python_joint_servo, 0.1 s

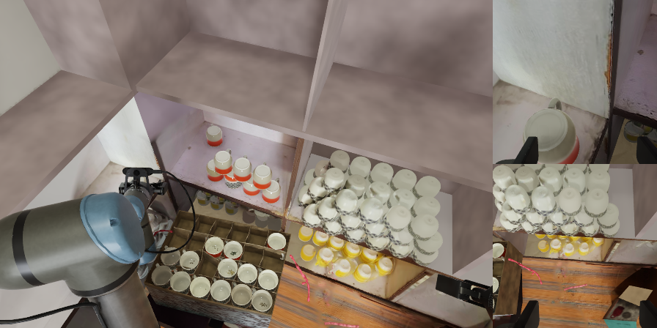R joints -72 -53 -112 -78 84 16, 368 -357 410, 48 2 -88, 1 -100 -2, 88. L joints -57 -112 -134 27 87 12, 574 503 103, 69 36 -62, 37 -92 -12, 87. Camera 80 -20 1002, 59 19 -78, 30 -95 0
right.servo_j([-1.260, -0.930, -1.958, -1.365, 1.466, 0.282])
right.gripper.move(0.088)
left.servo_j([-0.989, -1.959, -2.341, 0.465, 1.510, 0.217])
left.gripper.move(0.087)

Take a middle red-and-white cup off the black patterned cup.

left.servo_j([-0.996, -1.960, -2.316, 0.418, 1.456, 0.275])
